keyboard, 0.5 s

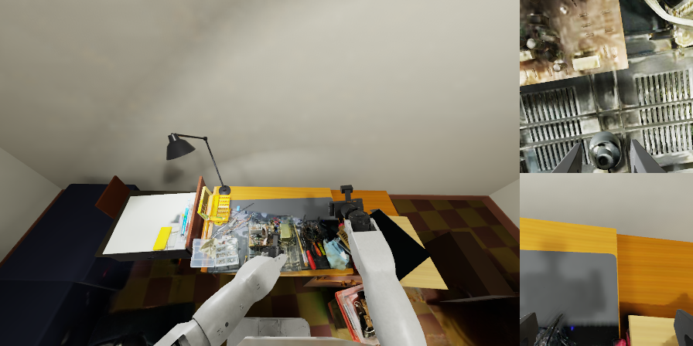R 377 737 429, 13 63 76, 98 -19 -1, 89. L 66 939 246, 2 97 26, 99 1 -12, 31. Base. Camera 966, 0 77 63, 100 0 0

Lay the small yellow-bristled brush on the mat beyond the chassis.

L> a29 r54 s6 i3 e7 l2
